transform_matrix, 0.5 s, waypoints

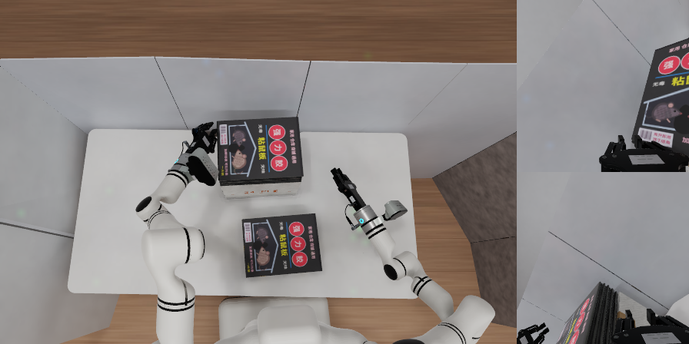R 480 -181 237, 88 46 -13, 18 -57 -80, 27. L 594 192 329, 82 -34 -46, -56 -40 -72, 20. Camera 184 62 1372, 26 0 -97, -2 -100 0
right matrix: 0.444 0.176 0.879 0.480 -0.680 -0.572 0.458 -0.181 0.583 -0.801 -0.134 0.237; gripper: 0.027
left matrix: -0.061 -0.564 0.824 0.594 -0.852 -0.400 -0.337 0.192 0.520 -0.722 -0.456 0.329; gripper: 0.020

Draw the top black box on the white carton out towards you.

right matrix: 0.593 0.045 0.804 0.432 -0.795 -0.124 0.594 -0.160 0.126 -0.991 -0.037 0.267; gripper: 0.026
left matrix: -0.245 -0.627 0.739 0.638 -0.963 0.072 -0.258 0.084 0.109 -0.776 -0.622 0.342
